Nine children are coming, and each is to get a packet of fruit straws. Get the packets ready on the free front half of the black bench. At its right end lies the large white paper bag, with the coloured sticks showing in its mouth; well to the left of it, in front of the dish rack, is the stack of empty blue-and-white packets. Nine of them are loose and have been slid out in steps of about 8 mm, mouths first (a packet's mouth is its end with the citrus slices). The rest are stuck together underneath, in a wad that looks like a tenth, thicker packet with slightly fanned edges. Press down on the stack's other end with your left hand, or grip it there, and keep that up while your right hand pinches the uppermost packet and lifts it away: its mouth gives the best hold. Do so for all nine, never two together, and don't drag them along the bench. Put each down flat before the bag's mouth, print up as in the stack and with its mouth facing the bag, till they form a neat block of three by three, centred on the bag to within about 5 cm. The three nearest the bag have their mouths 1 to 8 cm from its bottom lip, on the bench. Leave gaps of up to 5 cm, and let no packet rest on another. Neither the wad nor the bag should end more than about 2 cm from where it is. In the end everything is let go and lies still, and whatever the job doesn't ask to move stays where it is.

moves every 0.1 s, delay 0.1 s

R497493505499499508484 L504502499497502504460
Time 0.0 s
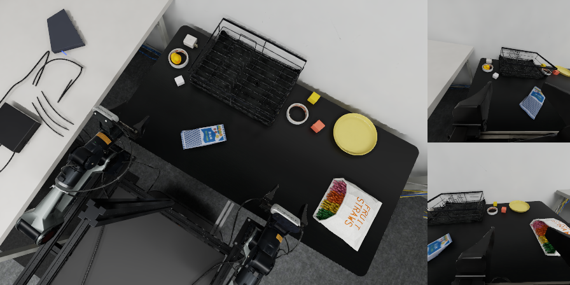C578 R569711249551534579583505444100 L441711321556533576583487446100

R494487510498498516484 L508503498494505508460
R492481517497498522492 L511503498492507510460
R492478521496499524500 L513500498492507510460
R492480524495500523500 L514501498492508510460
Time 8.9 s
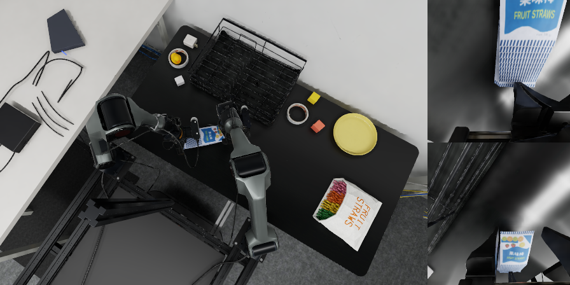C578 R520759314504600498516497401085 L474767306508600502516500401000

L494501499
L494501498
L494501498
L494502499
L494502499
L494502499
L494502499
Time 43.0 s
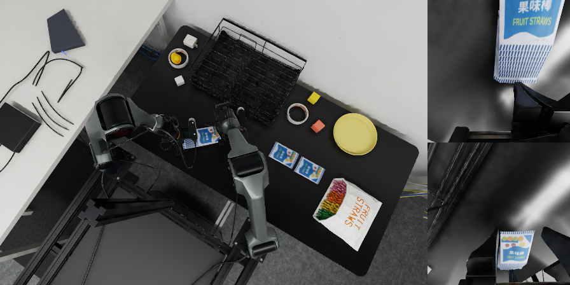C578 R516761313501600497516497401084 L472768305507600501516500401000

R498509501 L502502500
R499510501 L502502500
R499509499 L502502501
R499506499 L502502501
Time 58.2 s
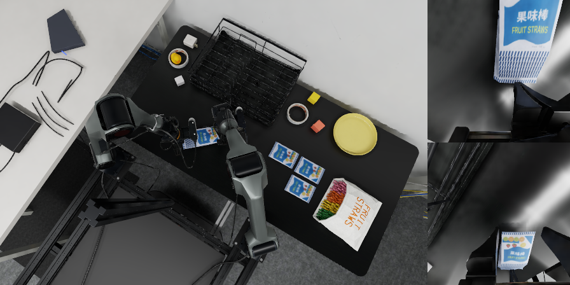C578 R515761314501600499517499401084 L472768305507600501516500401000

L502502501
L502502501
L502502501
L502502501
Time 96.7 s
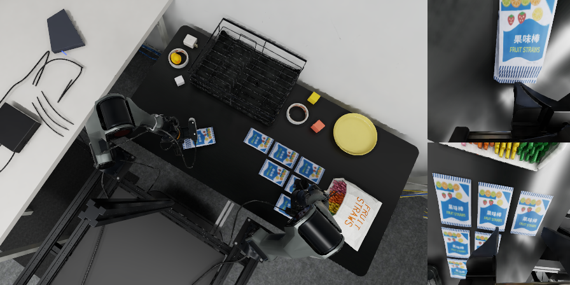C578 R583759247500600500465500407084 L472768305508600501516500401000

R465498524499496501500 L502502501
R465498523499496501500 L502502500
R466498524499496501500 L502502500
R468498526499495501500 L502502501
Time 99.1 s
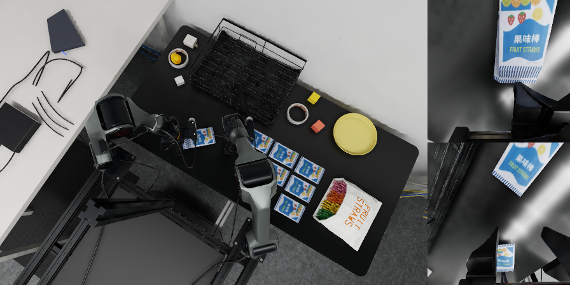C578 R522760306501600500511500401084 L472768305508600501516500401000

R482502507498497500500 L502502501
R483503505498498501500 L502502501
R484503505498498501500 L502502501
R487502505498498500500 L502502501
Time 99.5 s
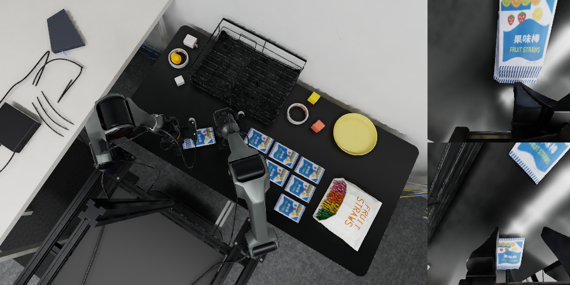C578 R515761311501600500516500401084 L472768305508600501516500401000

R489501502 L502502500
R491501500 L502502500
R492501499 L502502501
R493502499 L502502501
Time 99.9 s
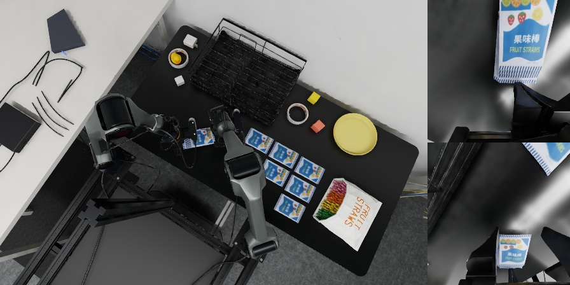C578 R512762313501600500517500401084 L472768305508600501516500401000

R493502498 L502502501
R492502498 L502502501
R494501498 L501502501
R497500497 L501502501
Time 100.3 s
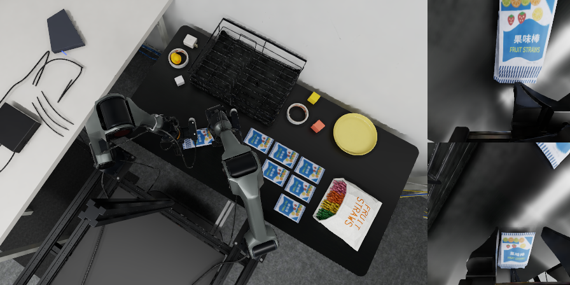C578 R509764313501600500517500401084 L472768305508600501516500401000

R499499497 L502502500
R500498497 L502502500
R500498497 L502502500
R500498496 L502502501
R500499497 L502502501
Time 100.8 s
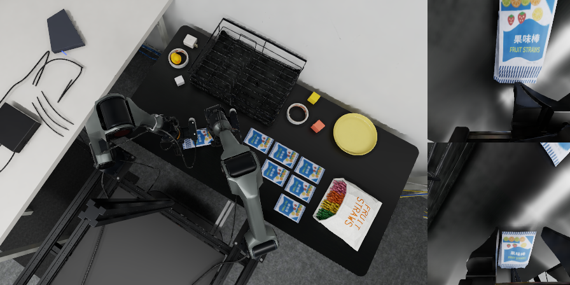C578 R509764313501600499517499401084 L472768305508600501516500401000

R500499498 L501502501
L502502501
L502502501
L502502500
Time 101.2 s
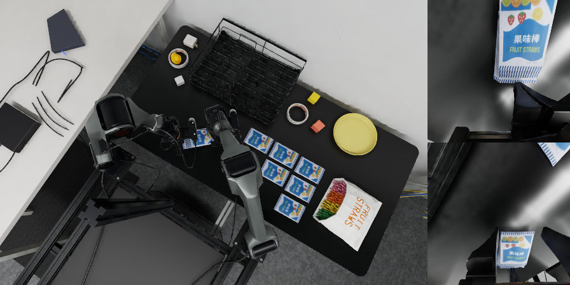C578 R509764312501600498517498401084 L472768305508600501516500401000

L502502500
R499502500 L502502501
R498505500 L501502501
R497507501501500501500 L502502501
R496508501 L502502501
R496510501 L502502500
R497511501 L502502501
R498509501 L502502501
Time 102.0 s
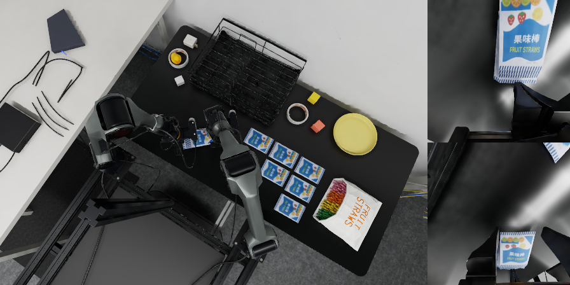C578 R508765312501600497517497401084 L472768305508600501516500401000

R499507500 L501502501
R499505500 L502502500
R499504500 L502502500
R499504500 L502502501
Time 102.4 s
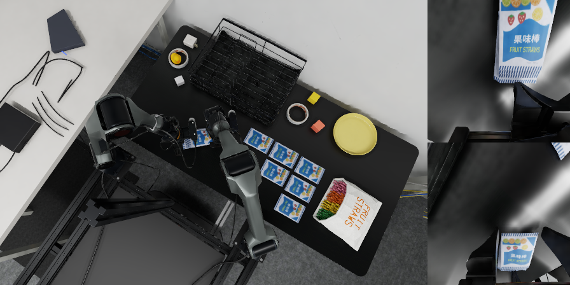C578 R508766312501600498517498401084 L472768305508600501516500401000

R500504500 L502502501
R500504499 L501502501
R500503499 L502502501
R500502499 L502502501
L502502500
L502502500
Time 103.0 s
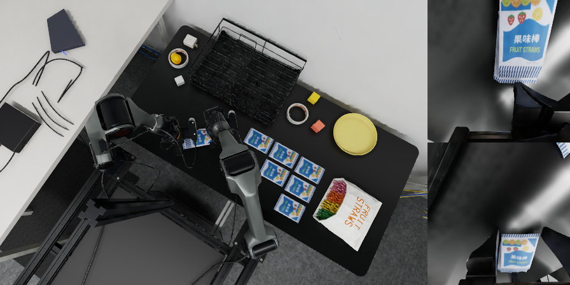C578 R508767312500600499517499401084 L472768305508600501516500401000

L502502501
R500500500500500500482 L501502501
R500500500500500500482 L502502501
R500500500500500500491 L502502501
R500500500500500500495 L501502500
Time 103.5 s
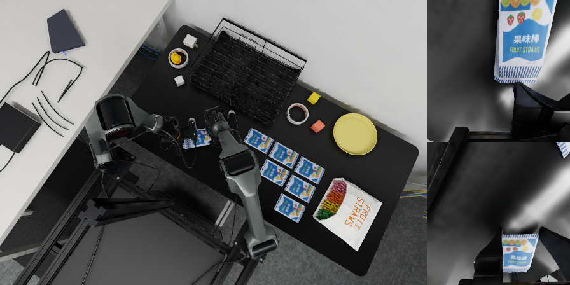C578 R508767312500600499517498401072 L472768305508600501516500401000

R500500500500500500495 L502502500
R500500500500500500495 L502502501
R501495500500500500505 L502502501
R501491499 L502502501
R503483498 L502502501
R505475498 L502502501
R504478499 L502502501
R503485499 L502502500
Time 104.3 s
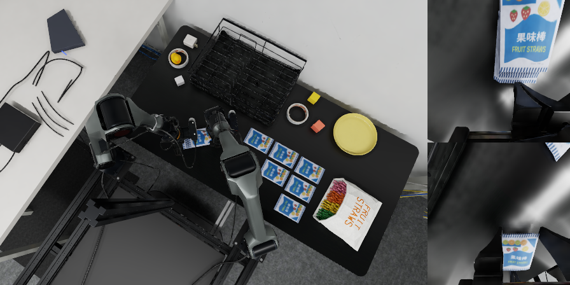C578 R508764312500600499517499401072 L472768305508600501516500401000

R502492498 L502502500
R502494498 L502502501
R502493499 L502502501
R502493500 L501502501
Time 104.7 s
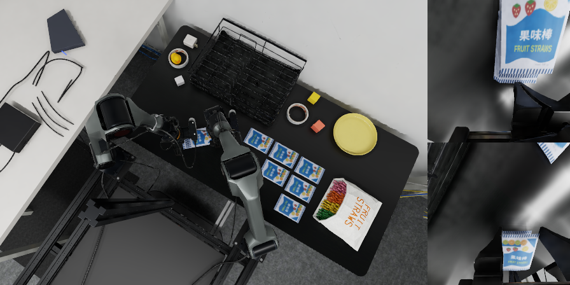C578 R508762312500600499517499401072 L472768305508600501516500401000

R502494500 L502502501
R501496500 L502502501
R501498501 L502502500
L502502500
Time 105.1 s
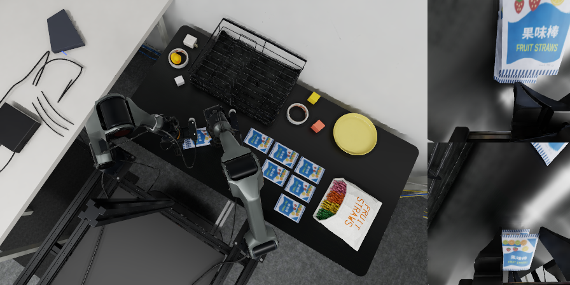C578 R508761312500600499517499401072 L472768305508600501516500401000

L502502501
L501502501
L502502501
L502502500
R512500493501505500500 L502502500
R523500485500510500500 L502502501
R532501480501514500500 L502502501
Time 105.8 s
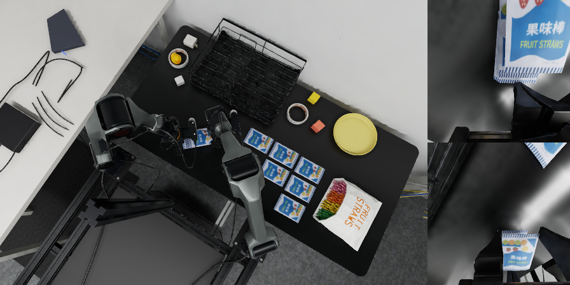C578 R510760310501600498515498401072 L472768305508600501516500401000

R535502479501517500500 L501502501
R535501480502517500500 L501502501
R535501480502517500500 L502502501
R536501479502517501500 L502502500
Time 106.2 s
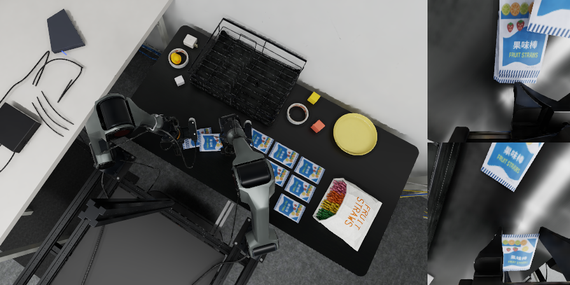C578 R522760302501600497498497400072 L472768305508600501516500401000

R536501479501517500500 L502502500
R536502479501517500500 L502502501
R535502479501517500500 L501502501
R535502478502517500500 L502502501
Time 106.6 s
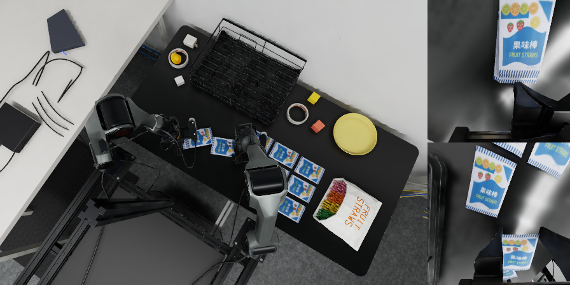C578 R535760294500600497480497402072 L472768305508600501516500401000

R536501478502517500500 L502502501
R536502478501517500500 L502502500
R533504481501516500500 L502502500
R523504486501512500500 L502502501
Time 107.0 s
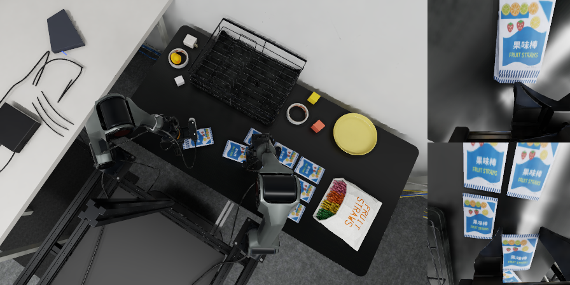C578 R548760285500600497461497408072 L472768305508600501516500401000

R517508490502509500500 L501502501
R513511492502508500500 L501502501
R512513493501507500500 L502502501
R510513493501506500500 L502502500
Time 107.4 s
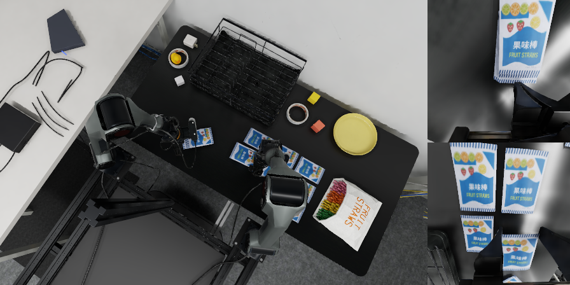C578 R554762282500600498453498412072 L472768305508600501516500401000

R508512494500505500500 L502502500
R504513494499503500500 L502502501
R502514496 L501502501
R501514497 L502502501
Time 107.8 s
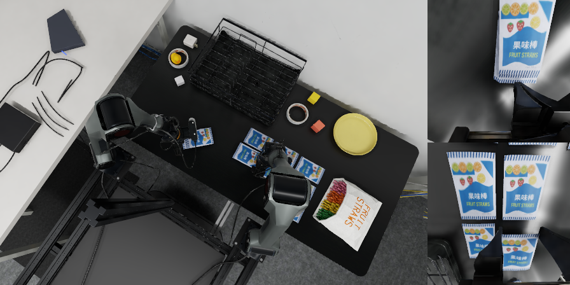C578 R556764281500600498450498413072 L472768305508600501516500401000

R501514497 L502502500
R501514496 L502502500
R500512496 L501502501
R500509496500501500507 L501502501
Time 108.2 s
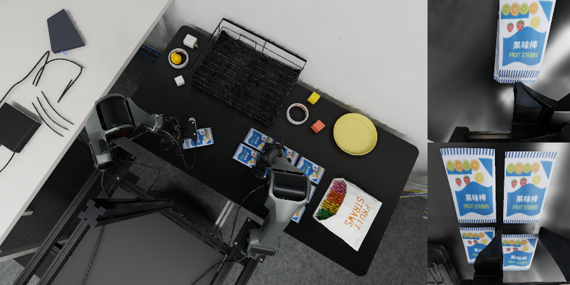C578 R556766281500600499450499413072 L472768305508600501516500401000

R500507497 L502502501
R500506497 L502502500
R500505497 L502502500
R499505497 L502502501
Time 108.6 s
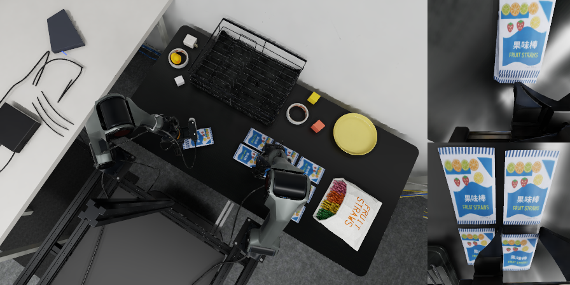C578 R556767281500600499450499414072 L472768305508600501516500401000

R499504497499501500514 L501502501
R500503498499501500513 L501502501
R500501499500501500507 L502502501
L502502500
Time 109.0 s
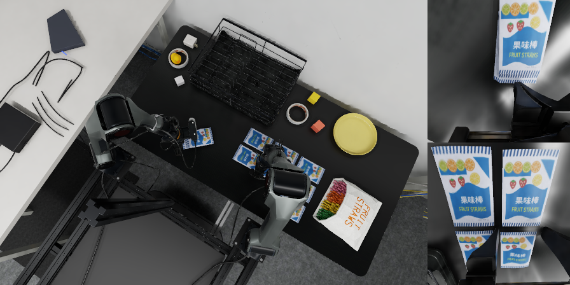C578 R556768280500600498449498414084 L472768305508600501516500401000

L502502500
L502502501
L501502501
L501502501
L502502501
L502502500
L502502500
L501502501
L501502501
L502502501
R497489502500498500500 L502502500
R495477504500496500500 L502502500
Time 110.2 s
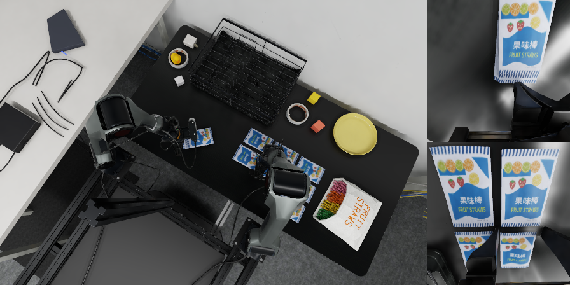C578 R556768281500600499449499414084 L472767305508600501516500401000

R485473510500492501500 L502502501
R477474517499488501500 L501502501
R469481523500485502500 L502502501
R466487525500484502500 L502502500
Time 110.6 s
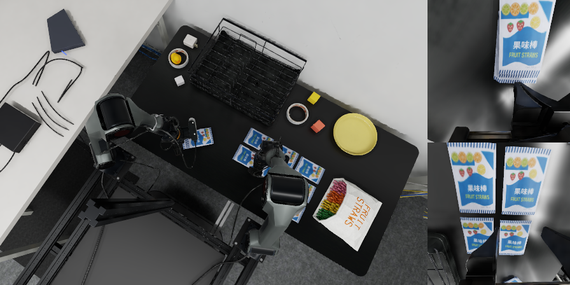C578 R552762283499600498455498411084 L472767305508600501516500401000

R465492526501483502500 L502502500
R465496525500483502500 L501502501
R465499524499484501500 L501502501
R464500523499484501500 L501502501
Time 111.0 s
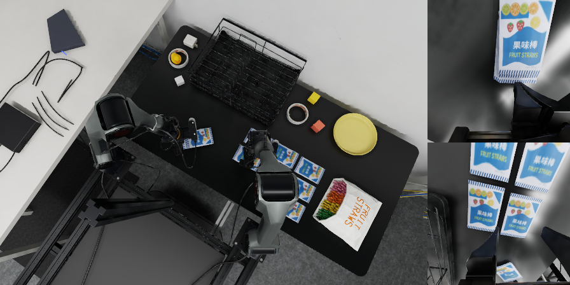C578 R539759293497600499473499404084 L472767305508600501516500401000

R464500523499484501500 L502502500
R464500523499484502500 L502502500
R465500523499484502500 L502502501
R464500523499484502500 L501502501
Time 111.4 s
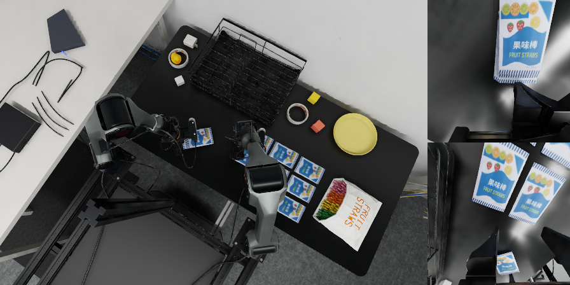C578 R530760300496600499487499401084 L472767305508600501516500401000

R464501522499483501500 L501502501
R465501520499484501500 L502502500
R475501513499488501500 L502502500
R478502510499490501500 L502502500
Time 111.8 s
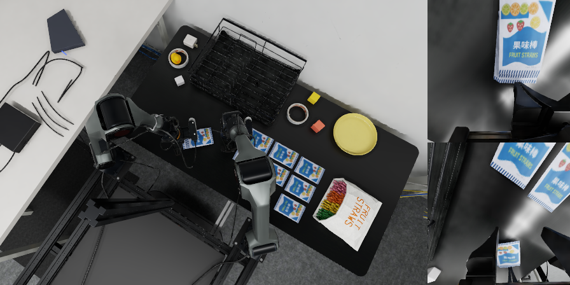C578 R517761308495600498505499400084 L472767305508600501516500401000

R479503508499491501500 L501502501
R481503508499491501500 L502502501
R483502507499492500500 L502502501
R486501505499493500500 L502502501
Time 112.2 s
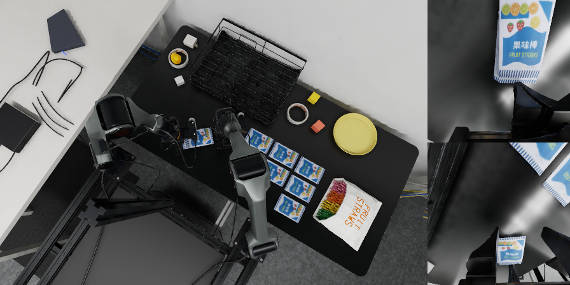C578 R513762311494600497512498401084 L472767305508600501516500401000

R488501503499495500500 L501502501
R489502502499497500500 L502502501
R489502502 L502502500
R489502503 L502502500
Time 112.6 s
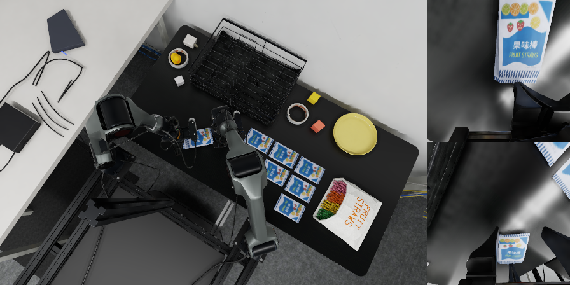C578 R510763311494600497515498401084 L472767305508600501516500401000

R489502503 L502502501
R492501502 L501502501
R494500501 L502502501
R496499500 L502502500
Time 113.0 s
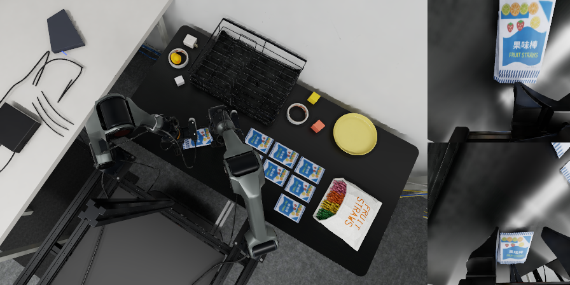C578 R508764312494600497515498401084 L472767305508600501516500401000

R496499500 L502502500
R497499500 L501502501
L501502501
L502502501
